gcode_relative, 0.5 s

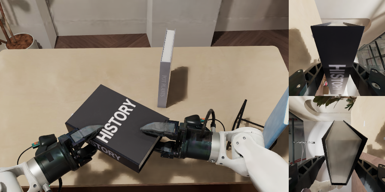R 434 -33 220, 8 100 1, 0 1 -100, 69. L 430 73 212, 67 -75 0, 1 0 100, 46. Camera 90 -61 831, 61 5 -79, 8 -100 0

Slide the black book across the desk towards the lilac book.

T1 G91 G1 X-2.3 Y-28.6 Z0.3 A0.0 B0.0 C0.0 S69.5
T2 G91 G1 X0.0 Y0.4 Z-1.1 A0.1 B0.2 C0.0 S1.3
